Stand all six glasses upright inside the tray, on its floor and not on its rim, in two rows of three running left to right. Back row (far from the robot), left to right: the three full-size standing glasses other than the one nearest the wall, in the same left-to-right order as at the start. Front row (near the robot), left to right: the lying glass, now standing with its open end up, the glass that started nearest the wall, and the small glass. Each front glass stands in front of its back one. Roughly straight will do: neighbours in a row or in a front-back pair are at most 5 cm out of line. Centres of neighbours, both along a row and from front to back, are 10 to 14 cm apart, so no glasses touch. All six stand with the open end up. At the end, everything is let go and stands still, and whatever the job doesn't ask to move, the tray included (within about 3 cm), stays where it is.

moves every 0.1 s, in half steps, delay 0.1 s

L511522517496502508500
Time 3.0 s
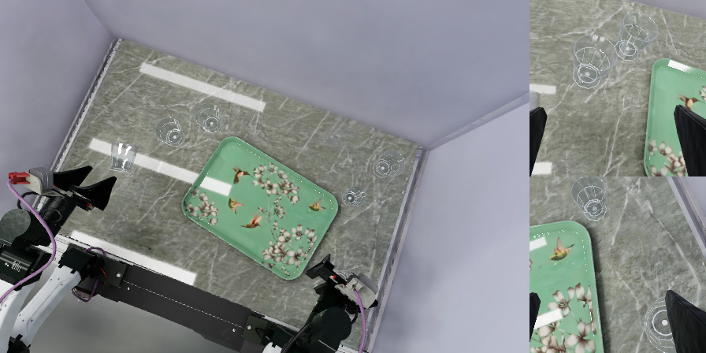C581 R545709231555544571577506437086 L394706290544517588587467463087

L522546533491506516500
L532564550487508523500
L533570558487510527500
L533560558493510528500
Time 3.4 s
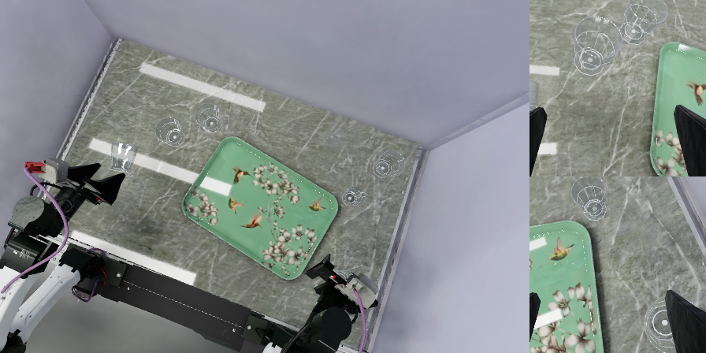C581 R545709231555544571577506437086 L398715294545529585588469464087

L531546558499510526500
L535536558503512526500
L535530564503512526500
L535524566503512524500
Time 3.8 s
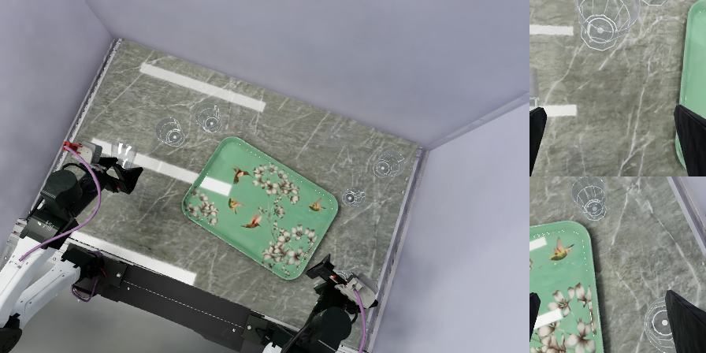C581 R545709231555544571577506437086 L403731301544547577590478462087

L537514572505512522500
L537510572507512522500
L537510570507512522500
L527498557511510517500
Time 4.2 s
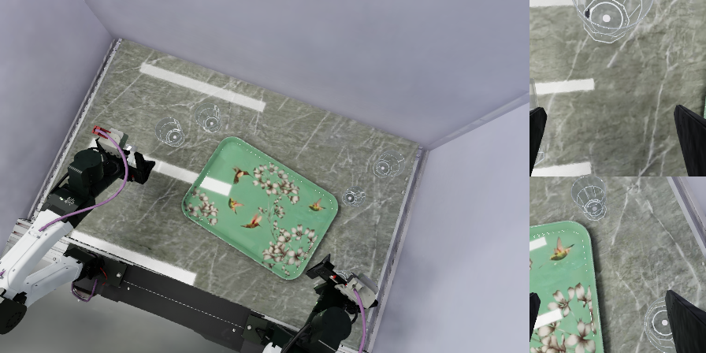C581 R545709231555544571577506437086 L408743310541560569590488458087

L524494551511508513500
L520488547511506511500
L524486549512506509500
L522486547510506508500
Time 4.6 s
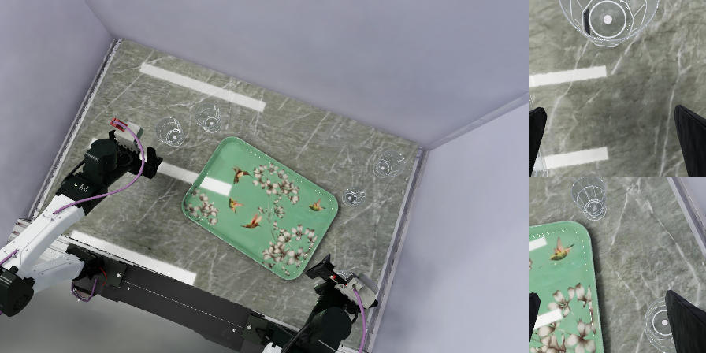C581 R545709231555544571577506437086 L410748313539564566589492455087

L518484541510506506500
L516478537510504506500
L514478533510504504500
L515480531510504504500
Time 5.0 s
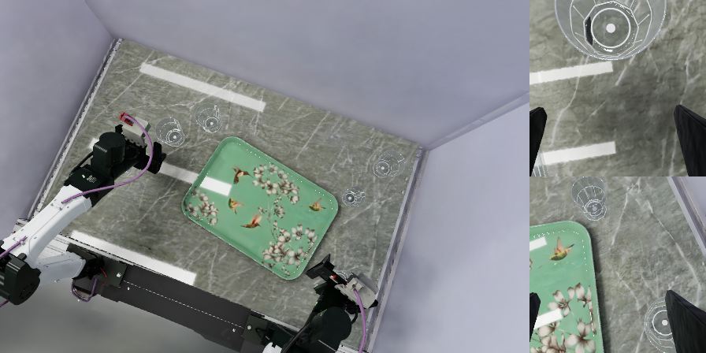C581 R545709231555544571577506437086 L412750317537566565588495454087

L513484529508504506500
L513486529508504506500
L511480527508504504500
L507476520508502502500
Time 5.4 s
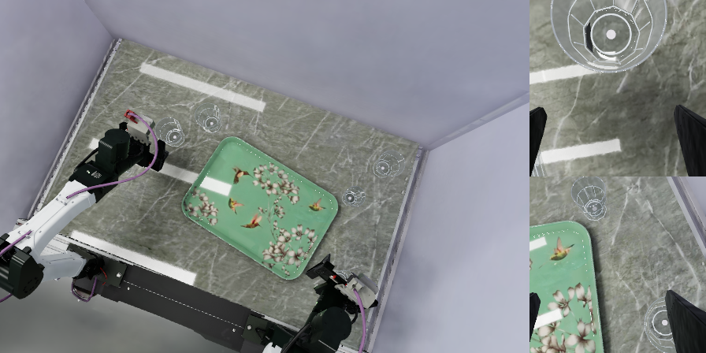C581 R545709231555544571577506437086 L413752318537568564588497452087

L505474518508502500500
L505472516508502500500
L505474516508502500500
L505474514508502500500
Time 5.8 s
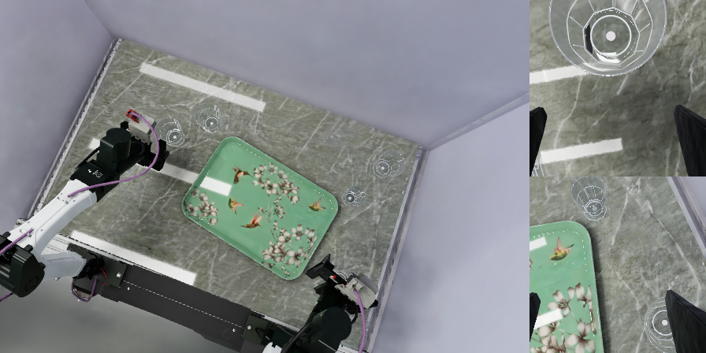C581 R545709231555544571577506437086 L414752319537568564588498452087

L503476514508502500500
L502488508
L500494502
hold
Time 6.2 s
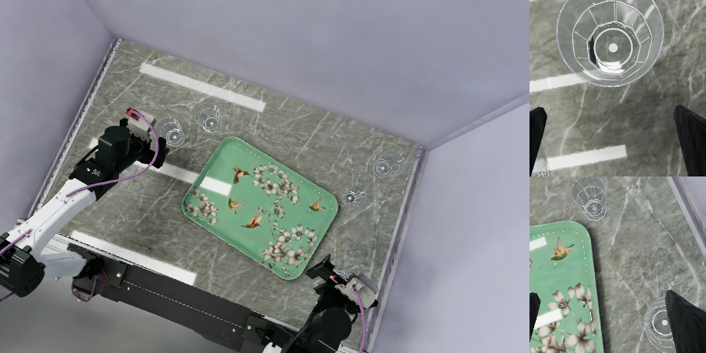C581 R545709231555544571577506437086 L414749321537566565587500451087

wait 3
L506526510
L511554521
L515572529
L516586533
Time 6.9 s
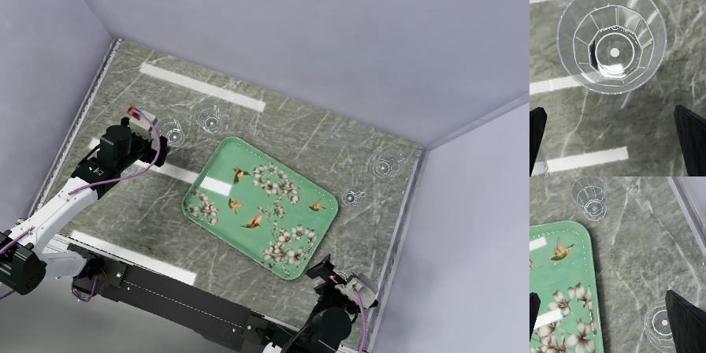C581 R545709231555544571577506437086 L416753323537566566587500451087

L517582529500498500500
L517570529
L511550519
L509538518
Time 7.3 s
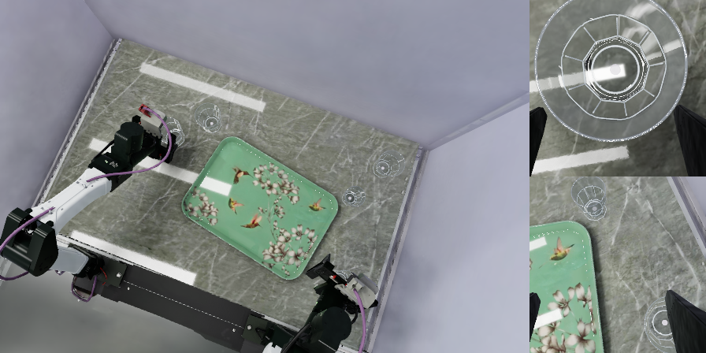C581 R545709231555544571577506437086 L418763327536567565587500452087

L511528519
L511528519
L509526516
L511516519
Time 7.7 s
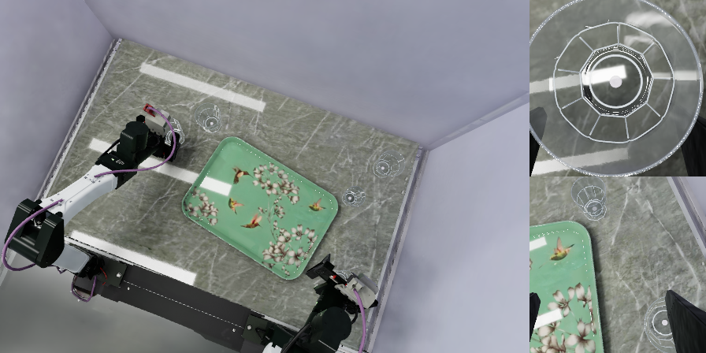C581 R545709231555544571577506437086 L418768329535567565588501452087

L513506523504498494500
L515506523504498494500
L511504519504498496500
L511506515
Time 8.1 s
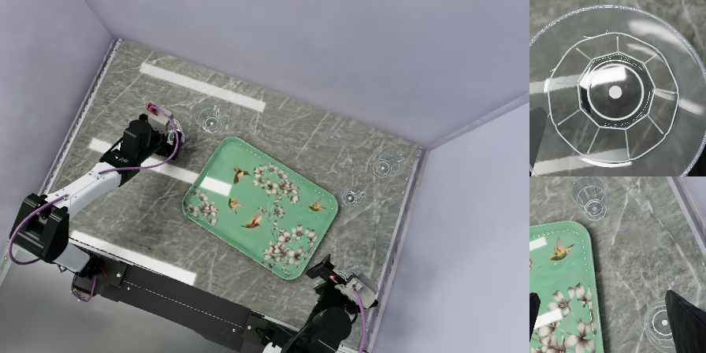C581 R545709231555544571577506437086 L420770331535567565588501452087

L509506514
L509504514
L507504510
L506502508
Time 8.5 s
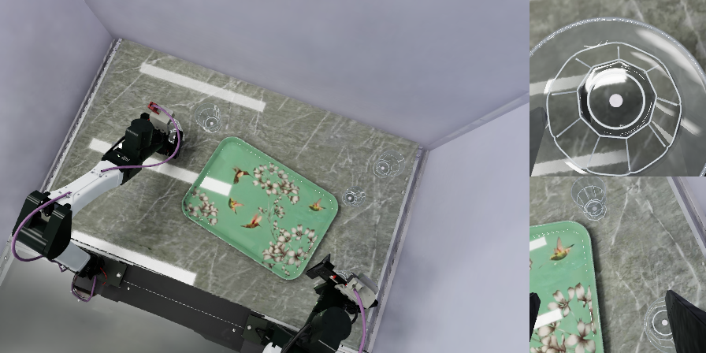C581 R545709231555544571577506437086 L420771332535567565588501452087

L506500506
L506500506
L506500506
L504500506
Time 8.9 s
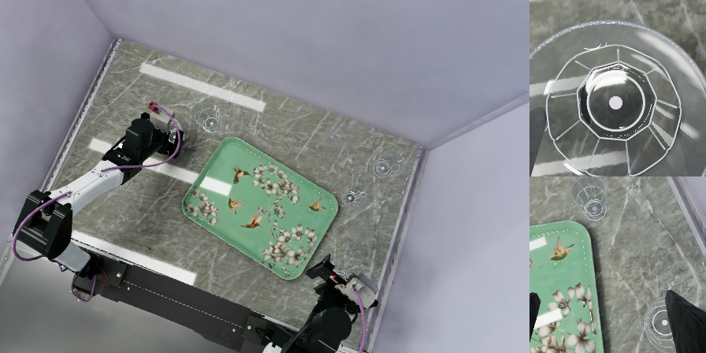C581 R545709231555544571577506437086 L420771333535567566588501452087

L502500504
hold
hold
hold
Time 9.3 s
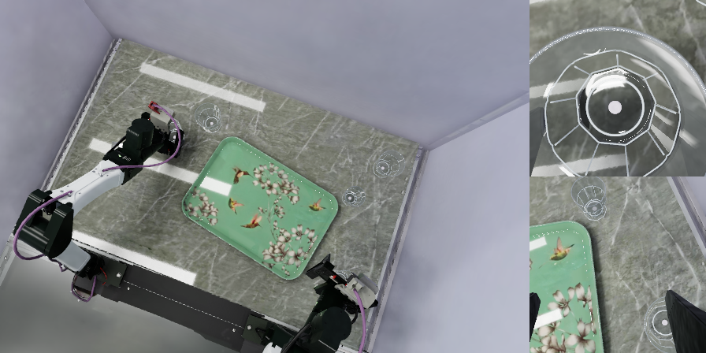C581 R545709231555544571577506437086 L421771333536566566588501452087

hold
hold
L500500498500500500460
L500500498500500500460
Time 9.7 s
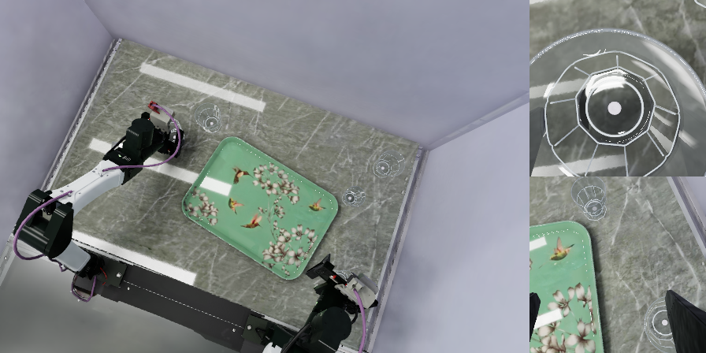C581 R545709231555544571577506437086 L421771333536566566588500452083

L500500500500500500460
L500500500500500500460
L500500500500500500460
L500480498
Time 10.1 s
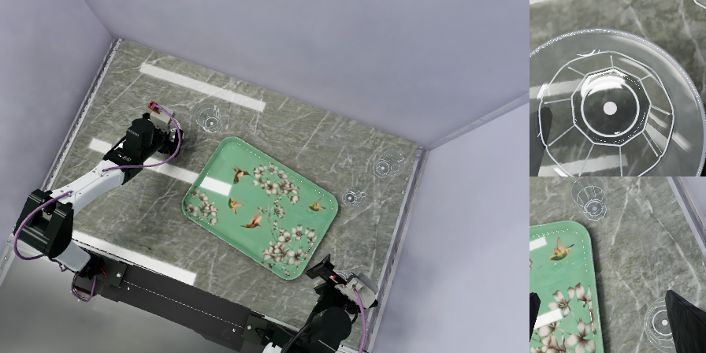C581 R545709231555544571577506437086 L421771333536566566588500452079

L500458500
L514424491500504500490
L529390481500508498490
L527398481502508498490
L517420483504506498490
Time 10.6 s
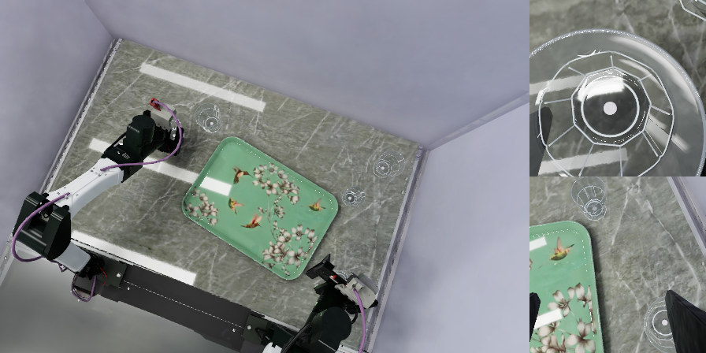C581 R545709231555544571577506437086 L423765333536567565587500451079

L499460486
L489488487
L489490489
L490486494
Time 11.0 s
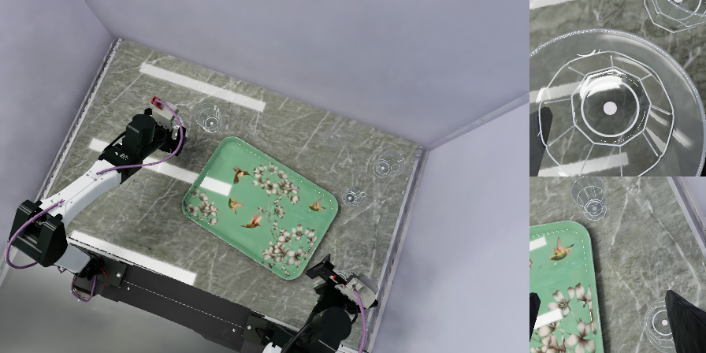C581 R545709231555544571577506437086 L426759332538566565586500449079

L492484496
L494482498
L496484500
L496492502
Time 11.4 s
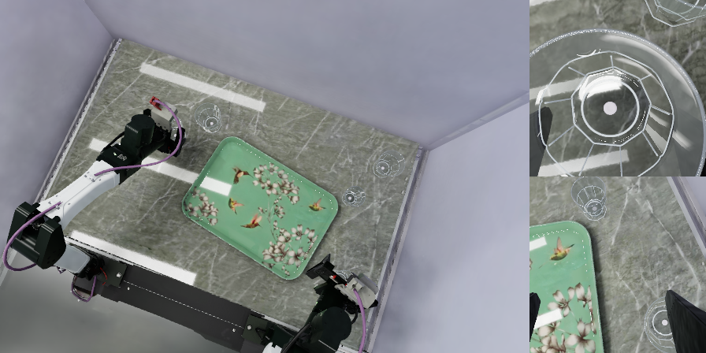C581 R545709231555544571577506437086 L426757331538566564586500449079

L496502502
L496508502
L496508502
L496508500
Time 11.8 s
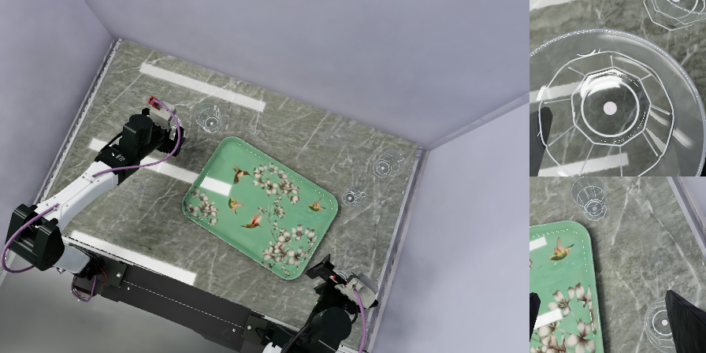C581 R545709231555544571577506437086 L426756331539565565586500449079

L498508500
L500508500
L500508498
L500508498
L500508498
L525506483498508500490
L552506466498514500490
L576504454498520500490
L593504442498524500490
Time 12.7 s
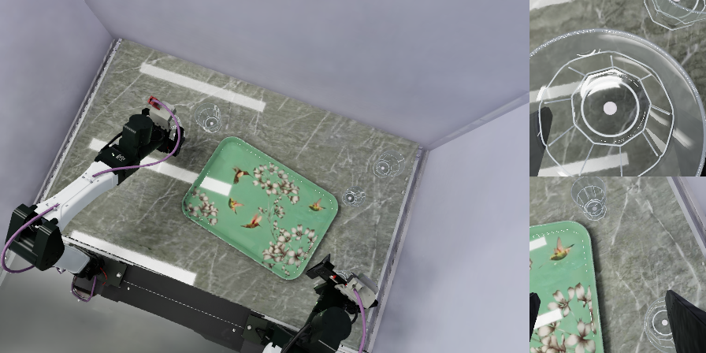C581 R545709231555544571577506437086 L427756330539565565585500448079

L597502441498526500490
L591502446498524500490
L591500450498524500490
L590498454500522500490
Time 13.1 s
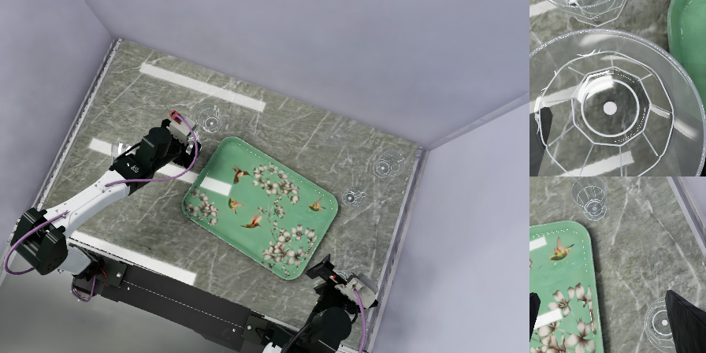C581 R545709231555544571577506437086 L440757320548566558577500437079

L594494455500522500490
L596492455500524498490
L599494451500524498490
L597494451500524500490
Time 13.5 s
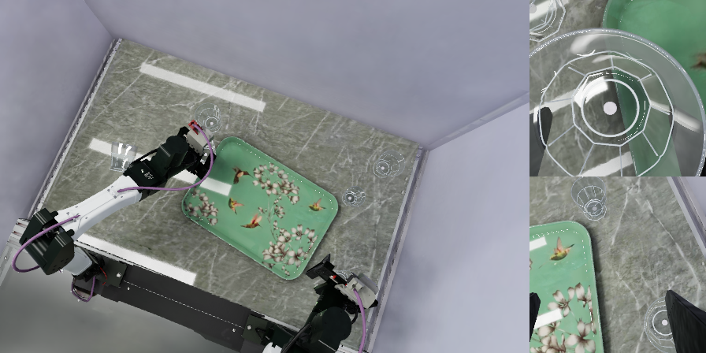C581 R545709231555544571577506437086 L453757313554566553570500429079

L595502451500524500490
L593510450500524500490
L586514452500524500490
L566512465500518500490
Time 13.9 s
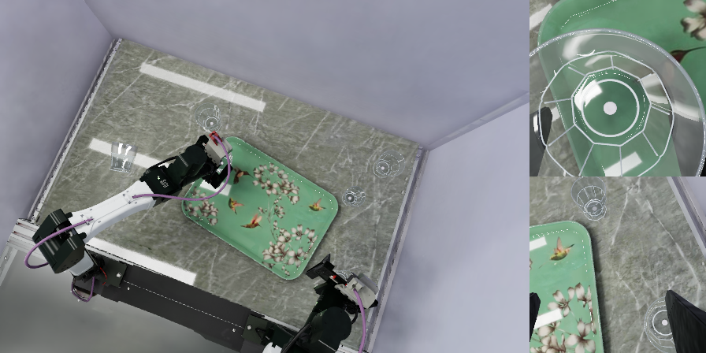C581 R545709231555544571577506437086 L465758306559566547562500421079

L553518477500514498490
L545522484500512498490
L541526490500510496490
L543524488502510496490
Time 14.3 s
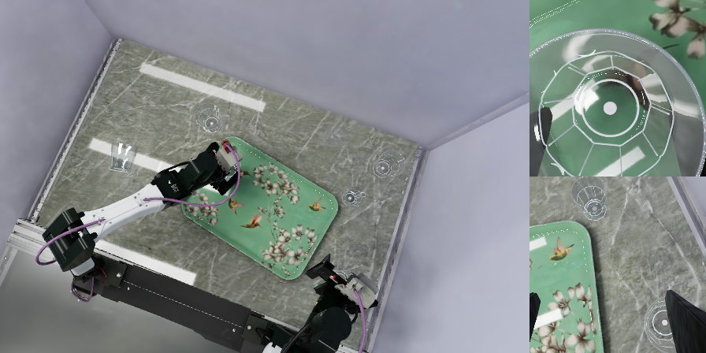C581 R545709231555544571577506437086 L470762302560568543558501418079

L541518490502510494490
L536512492504508492490
L532512494502508492490
L526516493502506494490
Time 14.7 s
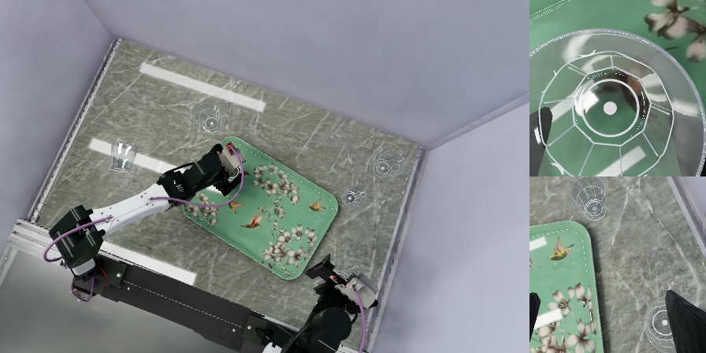C581 R545709231555544571577506437086 L472765302561567542556501417079

L522520491500506496490
L519526489500506498490
L515530487500506500490
L513530487498506500490
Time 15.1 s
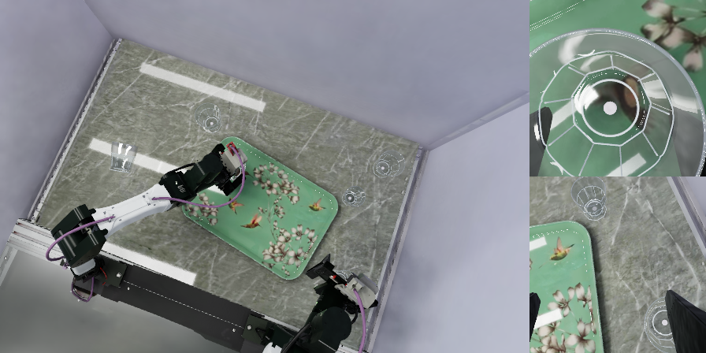C581 R545709231555544571577506437086 L473766302562566543556501417079

L513524487498506500490
L515518487500506498490
L515516487500506498490
L515514487500506498490
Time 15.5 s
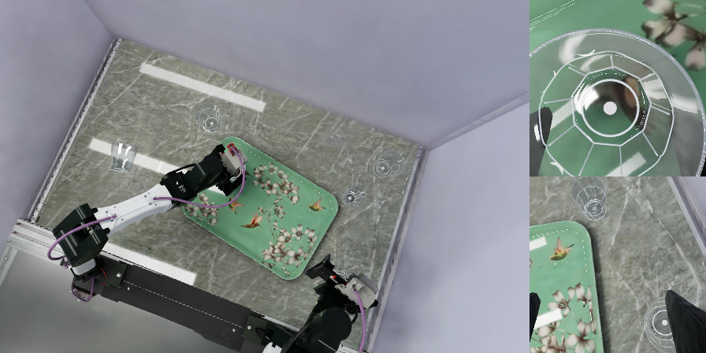C581 R545709231555544571577506437086 L473768302562566543556501417079

L515514487498506500490
L513512489
L508510492
L506502494
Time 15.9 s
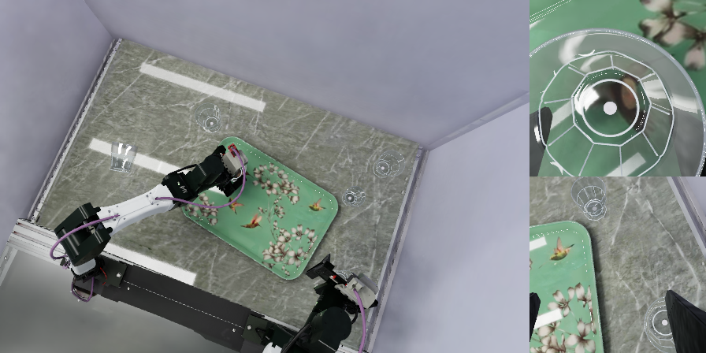C581 R545709231555544571577506437086 L474769301563566542555500417079

L504500498
hold
hold
hold
L500500500500500500514
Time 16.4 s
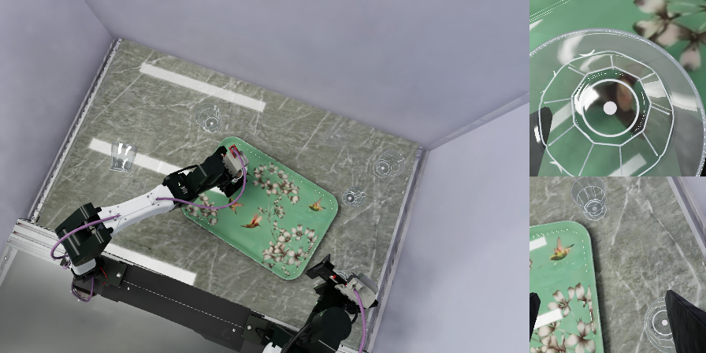C581 R545709231555544571577506437086 L474769301563566541554500416079

L500500500500500500509
L500500500500500500508
hold
L500496502
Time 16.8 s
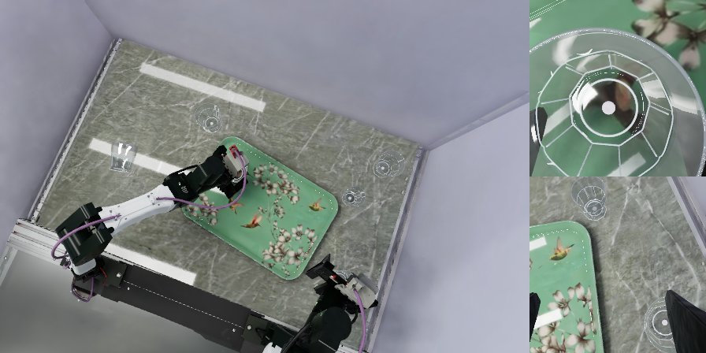C581 R545709231555544571577506437086 L474770301563566541554500416086

L500496502
L500496502
L488484493
L475470485
L448444467
L420420450
L395402445498494504500
L382400448496488506500
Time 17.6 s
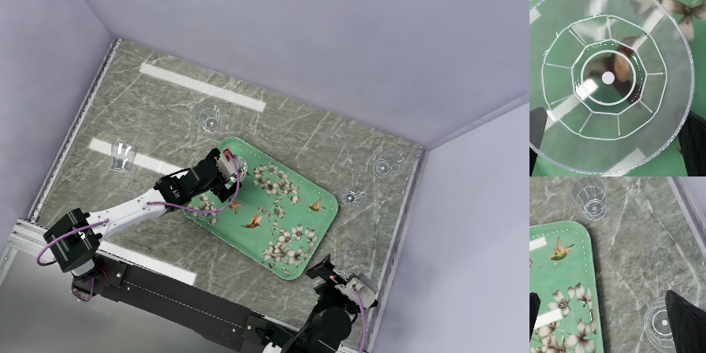C581 R545709231555544571577506437086 L468764297563566541554500416086

L377436470489482515500
L373482486483474523500
L368514506479468529500
L361530517474464533500
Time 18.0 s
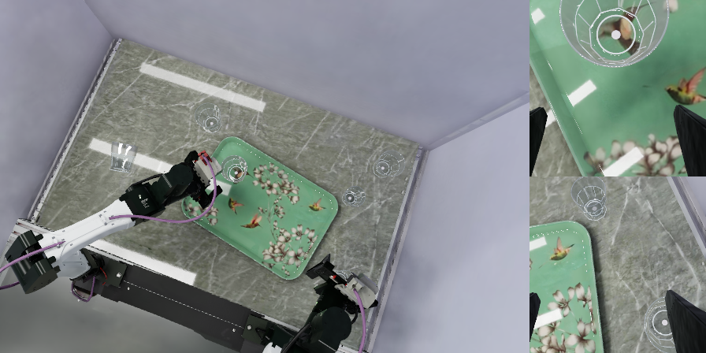C581 R545709231555544571577506437086 L455750293560568543558499419086

L363520519474464531500
L369508520477464527500
L375496522479466523500
L383484524481466519500
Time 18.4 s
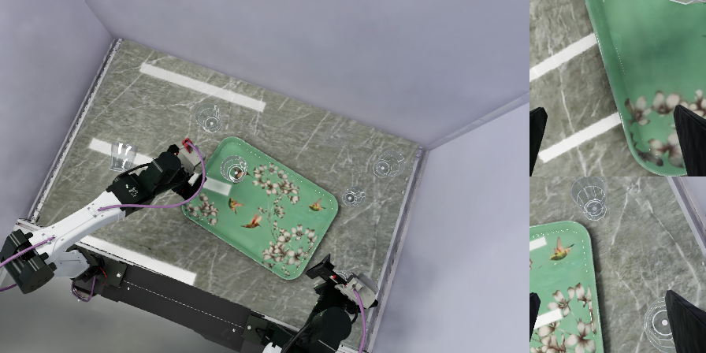C581 R545709231555544571577506437086 L440754296545579542569499427086

L385480524481466517500
L385482522479466517500
L385484518477468517500
L385486514477468517500
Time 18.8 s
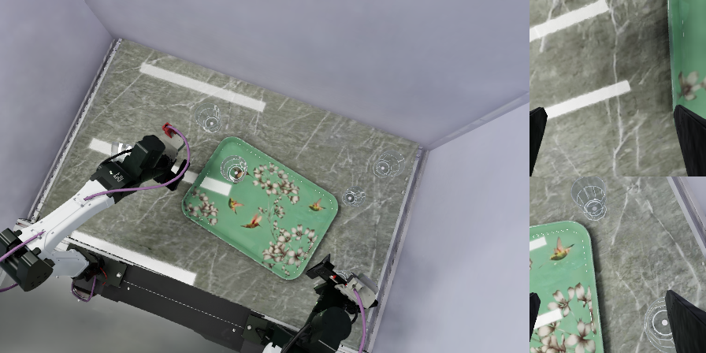C581 R545709231555544571577506437086 L425752302532585541579500439086

L385492512475468517500
L387500508471470519500
L387504508469470519500
L390510507467472516500
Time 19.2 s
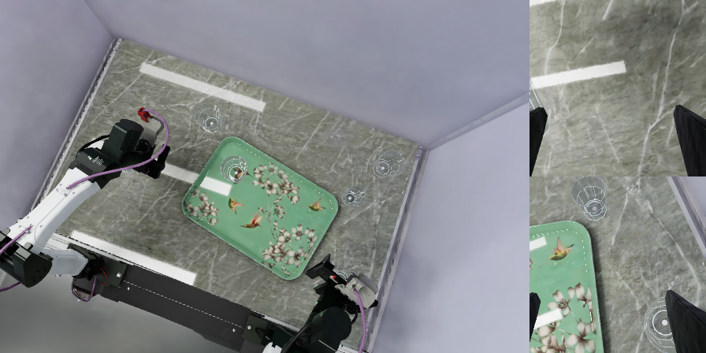C581 R545709231555544571577506437086 L410749308521590539588500452086

L390510503465472516500
L396508499465476514500
L422506490471482511500
L433506485474486509500
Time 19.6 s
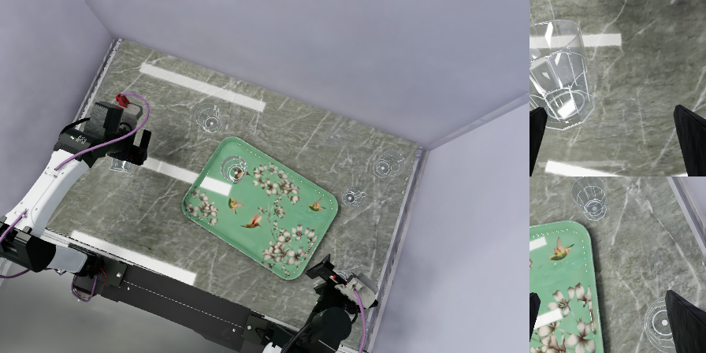C581 R545709231555544571577506437086 L396749314511594531594500466086

L443506479476488507500
L445502485478488507500
L449504487480488505500
L455504486480490505500
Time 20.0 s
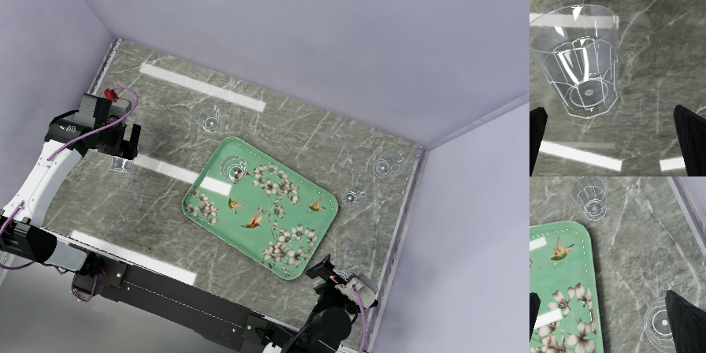C581 R545709231555544571577506437086 L389749315507596526596500472086

L461504482482492505500
L465504482482494505500
L467504480484494503500
L467502482484494503500
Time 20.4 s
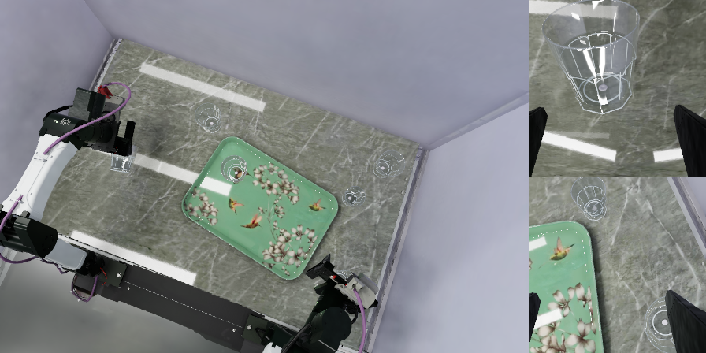C581 R545709231555544571577506437086 L385749316505597522597500475086

L467504482484494503500
L473502483486494503500
L479504479486496503500
L483504477488498503500
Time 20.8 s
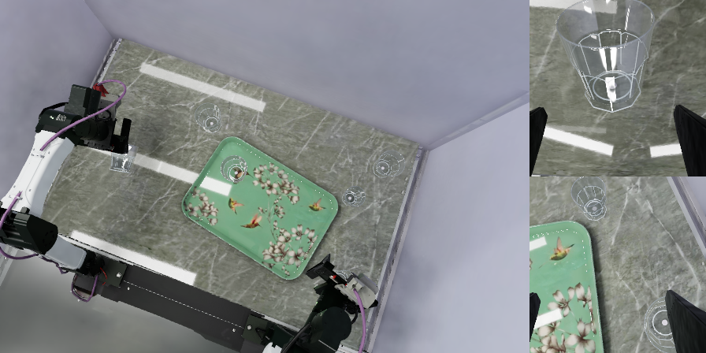C581 R545709231555544571577506437086 L382749317504598520597500477086

L485502479488498503500
L485504479490498502500
L485504479490498502500
L487504481490498502500
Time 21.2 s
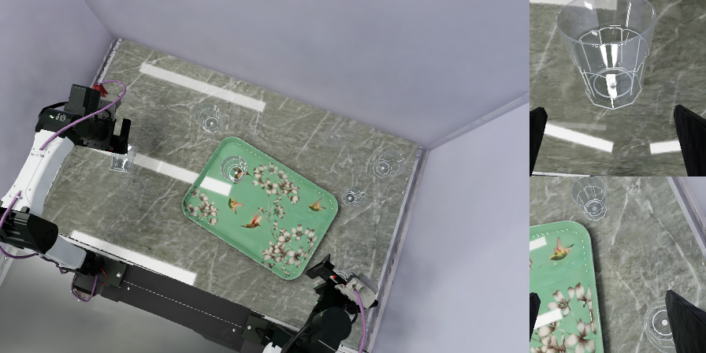C581 R545709231555544571577506437086 L382749316504598519597500477086

L491504484492498502500
L497504488
L500502494
hold
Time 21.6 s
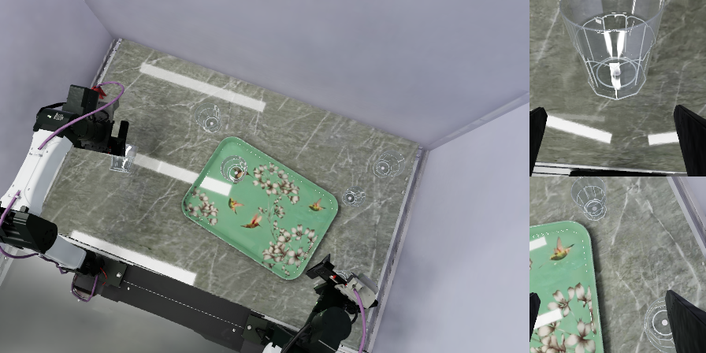C581 R545709231555544571577506437086 L380749314503599515598500478086

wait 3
L500532494490494502500
L501562486478490505500
L501566484476488505500
L499574480476488505500
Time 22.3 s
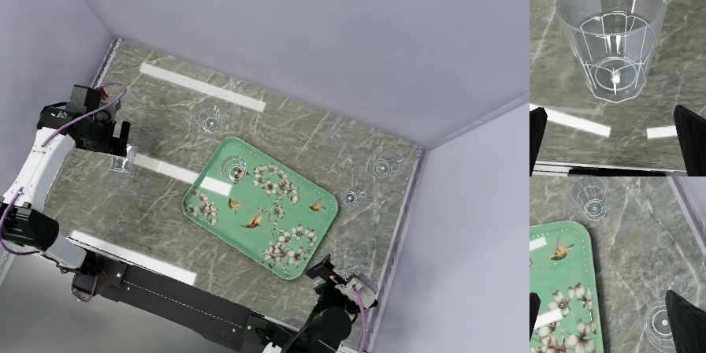C581 R545709231555544571577506437086 L380753314502599510598500479086

L499566480482488503500
L501558484488488501500
L502544492494490502500
L502540498498492500500
